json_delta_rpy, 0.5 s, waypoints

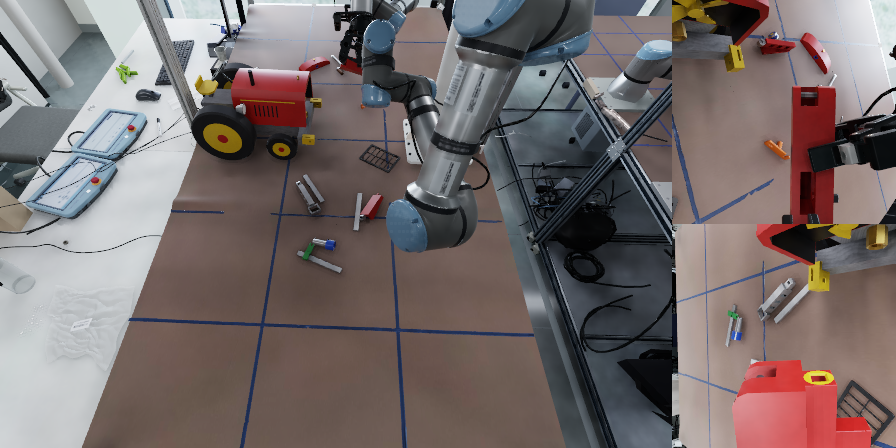R 332 -32 309, 0 71 -71, -1 -71 -71, 73. L 301 57 362, 0 -71 -71, -26 -68 68, 13. Camera 375 1114 1009, 2 -56 -83, -100 -3 0

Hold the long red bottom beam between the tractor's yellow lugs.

{"right": {"grip": 0.37}, "left": {"position": {"x": 5.8, "y": -40.9, "z": -41.8}, "rotation": {"roll": 0.0, "pitch": -0.7, "yaw": 0.7}}}
